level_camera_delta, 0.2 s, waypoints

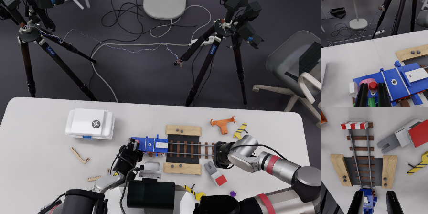R 255 1163 205, -23 97 9, -9 7 -99, 32. L -136 1211 267, 27 50 82, 95 1 -32, 12. Camera 1358, -1 93 37, 100 1 0

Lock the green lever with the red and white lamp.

R500500500500500500499 L499504500500500500488
